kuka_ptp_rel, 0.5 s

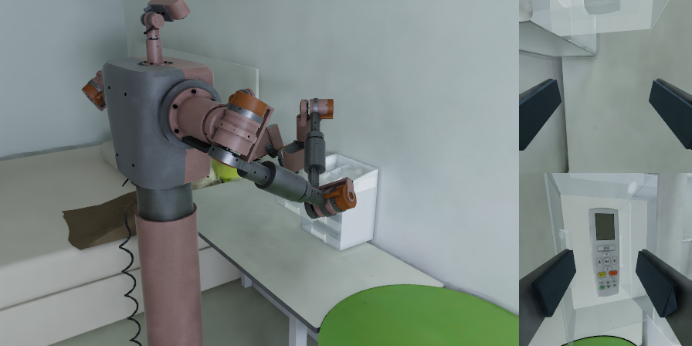R joints 149 -93 -125 -83 37 109 -38, 483 -46 243, 25 26 -93, 97 -9 24, 54. L joints -125 -86 142 -107 -31 104 29, 491 128 222, 21 -26 -94, -97 3 -22, 78. Camera -546 -1219 837, 55 76 -34, 81 -59 0

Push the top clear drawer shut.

R: PTP_REL {A1 -10.63, A2 0.87, A3 -0.18, A4 -16.02, A5 -10.67, A6 -2.90, A7 17.88}
R: GRIP(52.3)
L: GRIP(77.7)
